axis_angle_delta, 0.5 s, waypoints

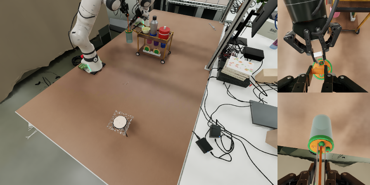R 82 57 222, -63 -16 -76, 25 -97 0, 28. L 41 50 293, 42 3 -91, 5 -100 0, 27. Camera 825 -1088 780, -30 52 -80, 87 49 -1

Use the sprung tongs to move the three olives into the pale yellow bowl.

right position: 0.4 0.2 2.0; rotation: 0.48 -0.85 0.21 0.3; gripper: 2.7
left position: 0.0 0.0 0.0; rotation: 0.13 0.10 -0.99 0.8; gripper: 0.0
